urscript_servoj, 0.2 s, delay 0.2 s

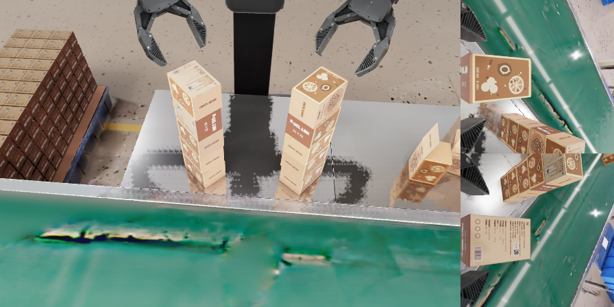R joints -59 -74 32 -136 -130 63 -37, 390 -133 371, 50 49 -71, 69 -73 -2, 95. L joints -66 86 -39 -137 121 61 20, 387 188 370, 53 -46 -71, -65 -76 1, 95. Camera 1001 39 859, -60 -7 -80, -10 99 -2
servoj([-1.0255, -1.2993, 0.5502, -2.3702, -2.2626, 1.1054, -0.6422]) # right
rq_move(31) # right
servoj([-1.1471, 1.5093, -0.6867, -2.3887, 2.1075, 1.0636, 0.3575]) # left
rq_move(30) # left

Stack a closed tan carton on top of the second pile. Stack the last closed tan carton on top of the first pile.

servoj([-1.1214, -1.3890, 0.4896, -2.3587, -2.4085, 1.1624, -0.6388]) # right
rq_move(32) # right
servoj([-1.2326, 1.5818, -0.6064, -2.3685, 2.2199, 1.1520, 0.3234]) # left
rq_move(32) # left
